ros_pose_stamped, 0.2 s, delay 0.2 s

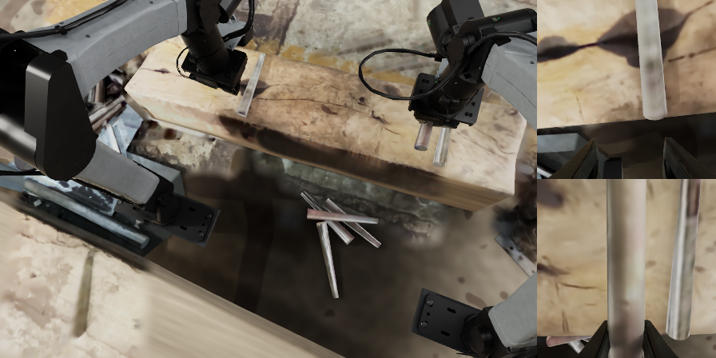R 326 -113 230, 4 0 -100, 5 -100 0, 20. L 265 270 235, 1 -2 -100, -3 -100 2, 41. Camera -10 5 862, 20 18 -96, 36 -93 -10
right_pose: {position: {x: 0.3259, y: -0.1128, z: 0.2295}, orientation: {x: 1.000, y: 0.024, z: 0.021, w: 0.001}}
right_gripper: {position: 0.0200}
left_pose: {position: {x: 0.2650, y: 0.2703, z: 0.2352}, orientation: {x: 1.000, y: -0.017, z: 0.007, w: 0.011}}
left_gripper: {position: 0.0413}

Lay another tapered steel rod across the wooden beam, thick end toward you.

right_pose: {position: {x: 0.3258, y: -0.1085, z: 0.2128}, orientation: {x: 0.999, y: 0.034, z: 0.007, w: 0.002}}
right_gripper: {position: 0.0000}
left_pose: {position: {x: 0.2695, y: 0.2701, z: 0.2529}, orientation: {x: 1.000, y: 0.003, z: 0.027, w: 0.007}}
left_gripper: {position: 0.0419}
